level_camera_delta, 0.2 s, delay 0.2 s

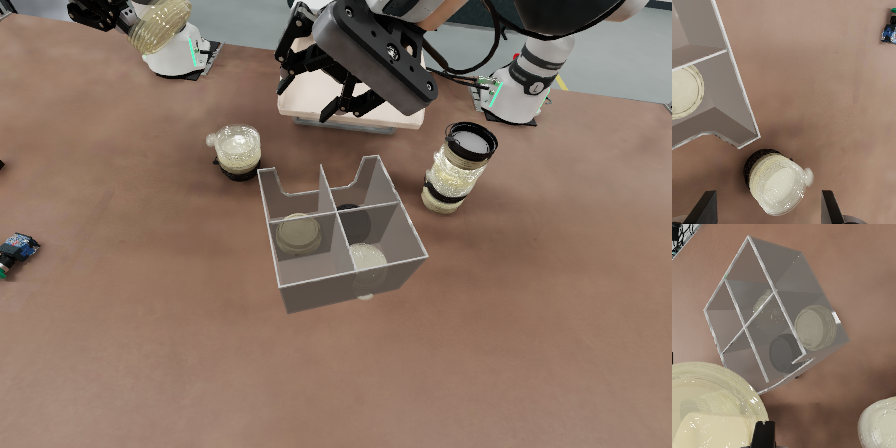R -252 231 471, 71 66 -24, -63 75 22, 2. L -20 253 380, -54 82 19, -84 -55 1, 64. Camera 567, 7 81 58, 100 -9 0

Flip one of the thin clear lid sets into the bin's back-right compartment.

R500500500500500500498 L401411545498517565499
